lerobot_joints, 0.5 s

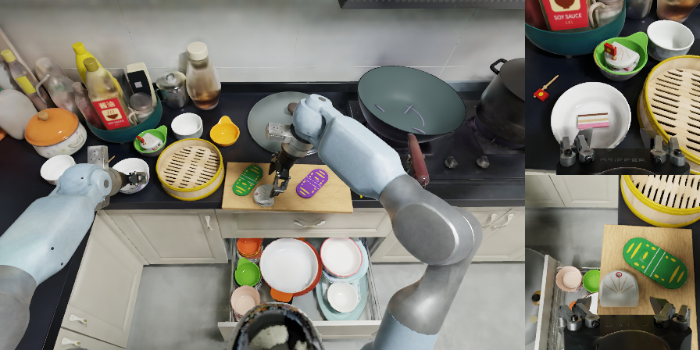R joints -98 -78 69 70 81 -24 -72, 528 -7 94, -1 31 -95, 100 3 0, 82. L joints 66 56 -23 -99 -150 32 -4, 564 412 82, 61 2 -79, 6 -100 2, 67. Camera 2 18 891, 58 0 -82, 0 -100 0
{"right_j1.pos": -97.5, "right_j2.pos": -77.7, "right_j3.pos": 69.3, "right_j4.pos": 69.7, "right_j5.pos": 81.4, "right_j6.pos": -24.2, "right_j7.pos": -72.1, "right_grip.pos": 79, "left_j1.pos": 65.6, "left_j2.pos": 56.4, "left_j3.pos": -23.4, "left_j4.pos": -99.0, "left_j5.pos": -150.4, "left_j6.pos": 31.7, "left_j7.pos": -4.1, "left_grip.pos": 65}

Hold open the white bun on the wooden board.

{"right_j1.pos": -97.5, "right_j2.pos": -77.7, "right_j3.pos": 69.3, "right_j4.pos": 69.7, "right_j5.pos": 81.4, "right_j6.pos": -24.2, "right_j7.pos": -72.1, "right_grip.pos": 80, "left_j1.pos": 68.4, "left_j2.pos": 60.0, "left_j3.pos": -20.7, "left_j4.pos": -95.5, "left_j5.pos": -154.6, "left_j6.pos": 32.7, "left_j7.pos": -3.5, "left_grip.pos": 62}
